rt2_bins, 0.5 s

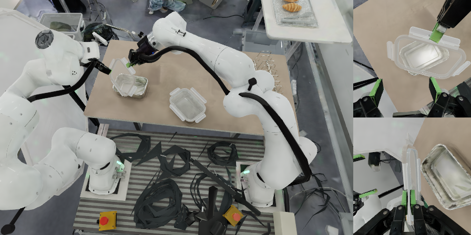R 441 312 201, -36 74 -57, 39 -44 -81, 3. L 393 422 237, 46 -17 -87, -53 -84 -11, 81. Camera -230 25 991, 45 3 -89, 8 -100 1

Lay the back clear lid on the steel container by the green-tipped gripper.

0 133 125 106 128 130 126 254 128 128 128 128 128 128 0
